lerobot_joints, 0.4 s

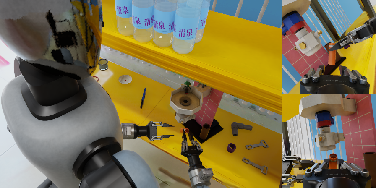R joints -53 54 -11 79 45 28 -36, 453 -21 93, 51 86 9, 86 -49 -14, 21. L joints 78 -65 -2 -101 25 -9 -8, 421 28 65, 85 -50 -14, -48 -67 -57, 39. Camera -61 -361 924, 42 56 -71, 80 -60 0
{"right_j1.pos": -52.6, "right_j2.pos": 54.2, "right_j3.pos": -11.1, "right_j4.pos": 78.7, "right_j5.pos": 45.0, "right_j6.pos": 28.3, "right_j7.pos": -36.2, "right_grip.pos": 21, "left_j1.pos": 78.3, "left_j2.pos": -65.4, "left_j3.pos": -2.3, "left_j4.pos": -101.3, "left_j5.pos": 24.6, "left_j6.pos": -8.6, "left_j7.pos": -8.1, "left_grip.pos": 37}

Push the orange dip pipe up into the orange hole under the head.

{"right_j1.pos": -52.6, "right_j2.pos": 54.2, "right_j3.pos": -11.1, "right_j4.pos": 78.6, "right_j5.pos": 45.0, "right_j6.pos": 28.3, "right_j7.pos": -36.2, "right_grip.pos": 13, "left_j1.pos": 73.9, "left_j2.pos": -67.9, "left_j3.pos": -1.3, "left_j4.pos": -98.2, "left_j5.pos": 24.7, "left_j6.pos": -7.8, "left_j7.pos": -6.5, "left_grip.pos": 34}
